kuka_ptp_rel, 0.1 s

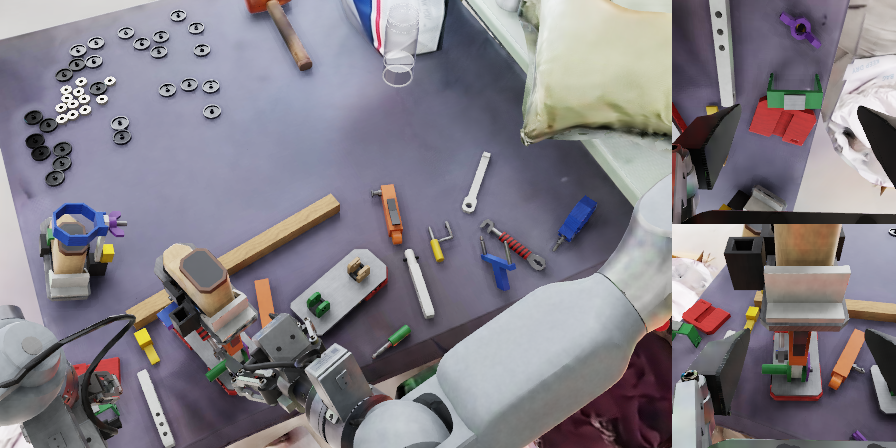R joints 14 54 -86 122 88 11 68, 484 0 212, 82 27 -50, 31 -95 0, 75. L joints -43 -49 103 -96 22 -24 46, 509 232 124, 18 2 -98, -12 99 0, 77. Camera 107 52 1030, 50 -23 -84, -42 -91 0

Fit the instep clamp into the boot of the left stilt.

R: PTP_REL {A1 0.06, A2 -0.14, A3 -0.06, A4 0.06, A5 0.27, A6 -0.22, A7 -0.24}
R: GRIP(74.8)
L: PTP_REL {A1 0.60, A2 -0.39, A3 -0.02, A4 1.12, A5 0.30, A6 -0.32, A7 -0.57}
L: GRIP(76.9)
